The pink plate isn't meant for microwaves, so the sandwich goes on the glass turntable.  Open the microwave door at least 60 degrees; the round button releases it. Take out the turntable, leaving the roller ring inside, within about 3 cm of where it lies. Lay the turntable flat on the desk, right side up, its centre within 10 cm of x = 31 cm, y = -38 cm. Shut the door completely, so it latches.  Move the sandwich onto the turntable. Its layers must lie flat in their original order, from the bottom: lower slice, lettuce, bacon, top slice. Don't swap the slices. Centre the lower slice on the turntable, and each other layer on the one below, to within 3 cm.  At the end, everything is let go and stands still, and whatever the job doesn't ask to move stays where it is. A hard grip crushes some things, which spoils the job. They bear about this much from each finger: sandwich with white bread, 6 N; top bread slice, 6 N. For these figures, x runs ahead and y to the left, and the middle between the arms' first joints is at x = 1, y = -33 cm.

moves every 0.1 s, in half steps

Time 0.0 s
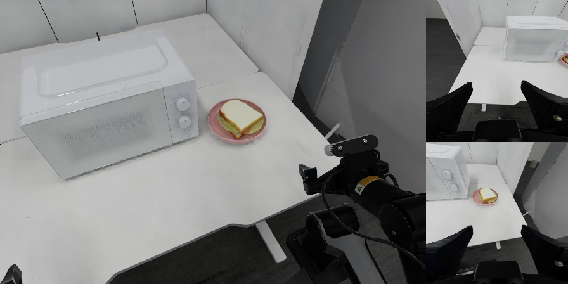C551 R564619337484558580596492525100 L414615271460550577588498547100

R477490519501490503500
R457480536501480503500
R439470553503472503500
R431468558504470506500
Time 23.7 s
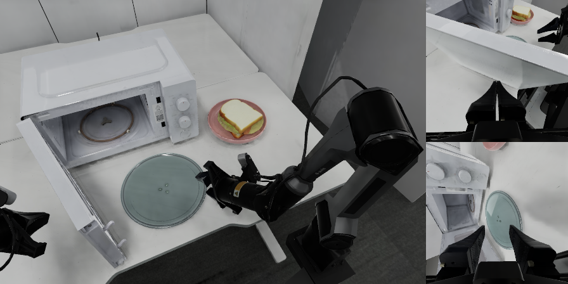C551 R500658345436557551546582467050 L419628306527574562591500459000

R530564439467486465500 L492496525508506497500
R528564438467484465500 L493496523506506496500
R526566437466484467500 L495494517505504498500
R521568433465482468500 L497492512
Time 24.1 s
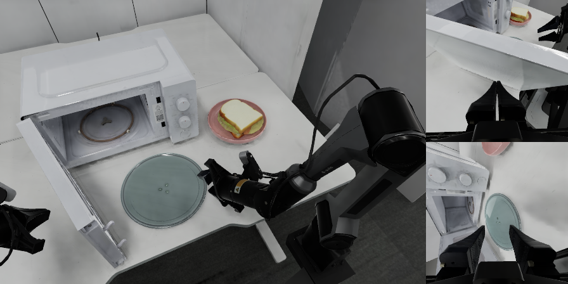C551 R501657346439559553548581466050 L418629308530572562590499457000

R519570432466482471500 L499492508
R519568432466482473500 L499492508
R518568434466482473500 L499492508
R518568434466482473500 L499494508
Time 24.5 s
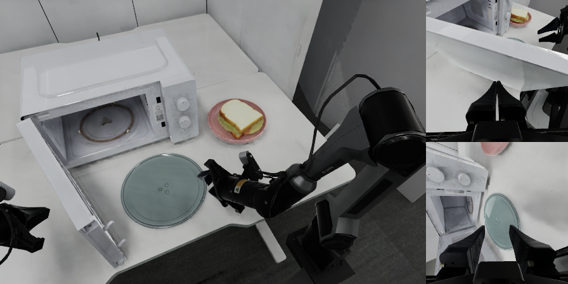C551 R501657345439560552549580465050 L418629309530572563590500457000

R518566436468482474500 L498496504
R516560440471484475500
R516552446474486479500
R515546454475488481500
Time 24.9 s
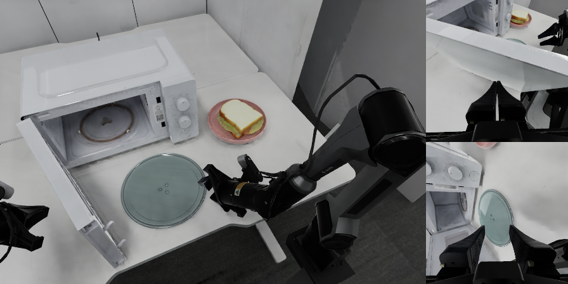C551 R502660342440566546554575463050 L417628309530571563590500457000

R514540460478492485500
R512534466482492486500
R509524473487494490500
R508518481490496494500
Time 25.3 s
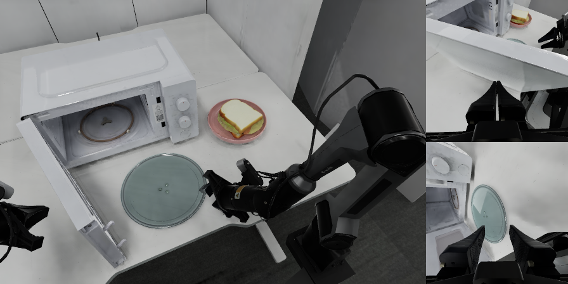C551 R503664339442571540559570460050 L417628309530571563590500457000

R505512489493498495500
R503506493
R502504496
hold
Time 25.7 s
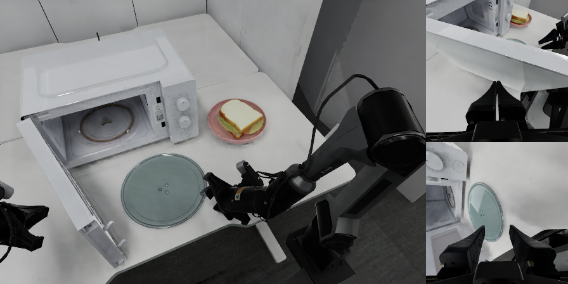C551 R503665337443573538561568459050 L417628309530571563590500457000

hold
hold
hold
hold
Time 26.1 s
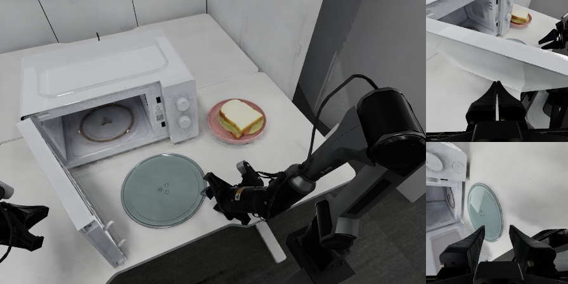C551 R503665337444573538560568459050 L417628309530571563590500457000

hold
R501492518501508503535 L525500519503504508500
R502488533500516504535 L548500535507510516500
R503484545501522507521 L565500548511512522500
